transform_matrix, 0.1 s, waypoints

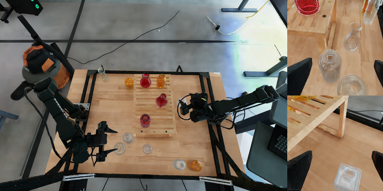R 81 -235 168, 73 47 -50, 54 -84 0, 79. L -186 172 198, 9 -83 -56, -99 -10 0, 79. Camera -255 21 927, 42 1 -91, 2 -100 0
right matrix: 0.416 0.540 0.732 0.081 0.269 -0.841 0.469 -0.235 0.869 0.002 -0.495 0.168; gripper: 0.079
left matrix: 0.061 -0.994 0.086 -0.186 -0.555 -0.105 -0.825 0.172 0.830 0.002 -0.558 0.198; gripper: 0.079

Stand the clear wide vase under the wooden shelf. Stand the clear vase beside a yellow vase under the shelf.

right matrix: 0.404 0.451 0.795 0.066 0.205 -0.892 0.402 -0.245 0.891 0.001 -0.453 0.148
left matrix: 0.052 -0.995 0.081 -0.202 -0.563 -0.096 -0.821 0.186 0.825 -0.003 -0.565 0.183; gripper: 0.080
